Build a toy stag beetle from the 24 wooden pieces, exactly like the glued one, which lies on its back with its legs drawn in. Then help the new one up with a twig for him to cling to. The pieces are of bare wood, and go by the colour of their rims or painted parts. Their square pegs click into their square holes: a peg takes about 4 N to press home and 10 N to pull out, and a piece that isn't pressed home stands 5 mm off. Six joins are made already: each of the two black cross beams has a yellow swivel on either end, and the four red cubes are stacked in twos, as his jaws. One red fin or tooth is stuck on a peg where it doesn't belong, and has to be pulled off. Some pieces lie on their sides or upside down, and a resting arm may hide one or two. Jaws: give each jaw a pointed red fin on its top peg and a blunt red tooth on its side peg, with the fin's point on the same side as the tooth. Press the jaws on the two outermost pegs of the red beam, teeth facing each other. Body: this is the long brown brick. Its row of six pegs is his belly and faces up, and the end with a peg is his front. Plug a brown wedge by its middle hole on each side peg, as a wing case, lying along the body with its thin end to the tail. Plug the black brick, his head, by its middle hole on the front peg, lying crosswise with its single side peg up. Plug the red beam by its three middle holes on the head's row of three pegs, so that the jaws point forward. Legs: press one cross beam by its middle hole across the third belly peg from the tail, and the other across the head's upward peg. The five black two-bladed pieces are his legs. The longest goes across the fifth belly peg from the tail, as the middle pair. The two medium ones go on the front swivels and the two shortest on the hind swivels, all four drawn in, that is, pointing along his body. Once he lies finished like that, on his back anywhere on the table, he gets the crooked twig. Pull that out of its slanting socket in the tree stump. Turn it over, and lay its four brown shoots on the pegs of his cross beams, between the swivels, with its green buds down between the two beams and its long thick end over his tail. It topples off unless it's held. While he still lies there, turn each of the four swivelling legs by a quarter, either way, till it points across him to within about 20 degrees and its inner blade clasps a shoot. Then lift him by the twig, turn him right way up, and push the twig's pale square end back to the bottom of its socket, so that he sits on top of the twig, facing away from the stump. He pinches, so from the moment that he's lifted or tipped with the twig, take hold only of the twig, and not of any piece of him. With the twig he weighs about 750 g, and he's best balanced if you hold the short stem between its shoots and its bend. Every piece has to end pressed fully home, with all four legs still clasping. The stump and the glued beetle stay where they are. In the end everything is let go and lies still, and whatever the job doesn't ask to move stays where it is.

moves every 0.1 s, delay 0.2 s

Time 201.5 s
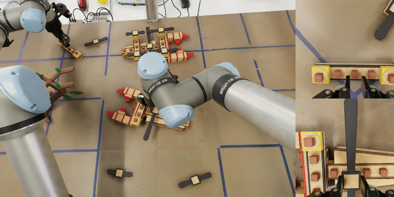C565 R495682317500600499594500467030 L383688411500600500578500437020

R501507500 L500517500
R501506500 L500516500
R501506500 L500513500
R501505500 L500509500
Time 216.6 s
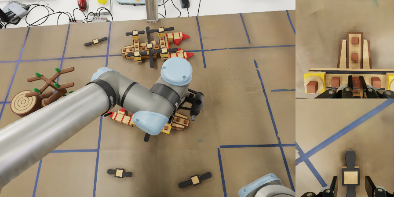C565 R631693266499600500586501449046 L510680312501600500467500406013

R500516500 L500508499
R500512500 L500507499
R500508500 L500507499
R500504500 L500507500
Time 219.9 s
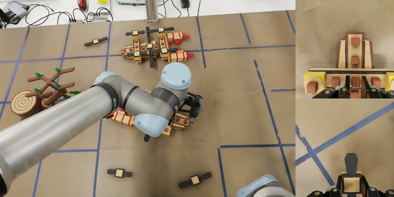C565 R624688268500600499590500456031 L510685312500600499467499406021

R393484526500458500490 L467468467501497500500
R390485526500454500490 L450481449500495500500
R388486526500451500490 L436494434500493500500
R387486526500448500490 L427503425500491500500
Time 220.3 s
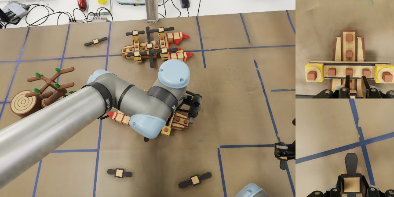C565 R600684274500600499599500485031 L505678307500600500468500405021

R387487526500447500490 L422508419500490500500
R386487526500446500490 L420510417500489500500
R386487527500446500490 L420511416500490500500
R386487527500446500490 L421512417500490500500
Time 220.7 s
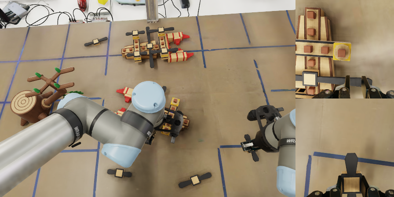C565 R573680281500600499596500528031 L488678290500600500475500403021

R386487527500448500490 L428511424500491500500
R386487527500449500490 L434511431500492500500
R387487526500452500490 L447509443500494500500
R388487526500455500490 L457507454500496499500
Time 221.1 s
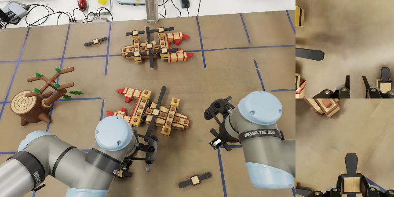C565 R546677288500600499575500566031 L469681270500600499483499401021

R397489523500462500490 L471505468
R406490521500468500490 L482503480
R424492517500476500490 L491502489
R438494514500482500490 L496501494
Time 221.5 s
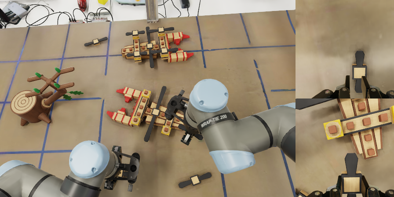C565 R520674294501600500547500588031 L460682260500600500486500401021

R458496509500488500490 L498501497
R474498506500493500490
R486499503500496500490
R493500502
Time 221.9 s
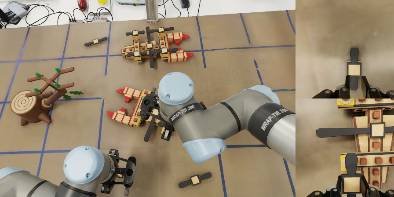C565 R507672297501600500534500594031 L458683259501600499486500401021

R497500501
hold
hold
hold
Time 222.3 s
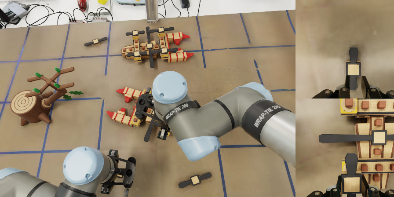C565 R505672297501600500533500594031 L458683259501600499486500401021

hold
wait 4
R500503500 L500504500500500501524
R500505500 L500508500500500501524
R500508500 L500511499500500500524
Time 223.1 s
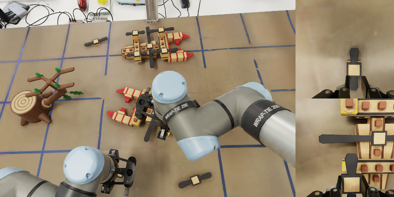C565 R505672297501600500532500595031 L459683259501600500486500401021

R500508500 L500514499500500500523
R500508500 L500516498500500500509
R499507500 L500517499
R499507500 L500517499
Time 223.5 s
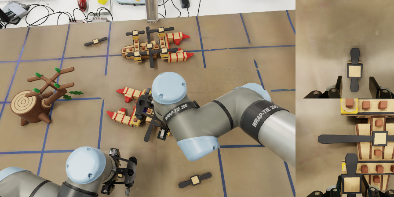C565 R505674297501600500532500595031 L459685259500600500486500401045

R499506500 L500518499
R499506500 L500518498
R500505499 L500514498
R500505499 L500514498
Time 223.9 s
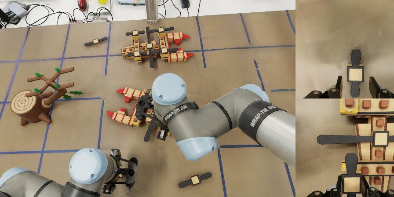C565 R505675297501600500533500595031 L459689259501600500486500401045

R500506499 L499514499
R500506499 L499515499
R499507500 L499516499
R499506500 L499516499
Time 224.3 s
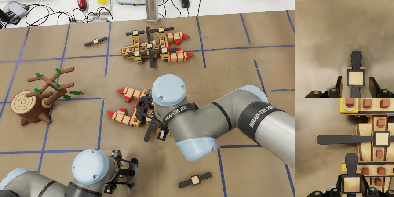C565 R505677297501600500533500595031 L459692259500600500486500401045

R499506500 L499516499
R500505500 L499512499
R500505499 L499509499
R500504499 L499505499
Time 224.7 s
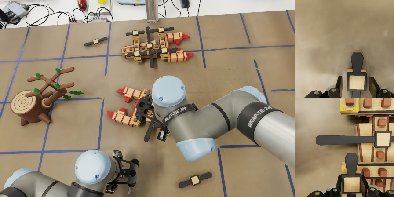C565 R505678297501600500533500595031 L459696259500600500487500401045

R500504499 L500503499
R500503500 L500502499
R500503500 L500501498
R500502500
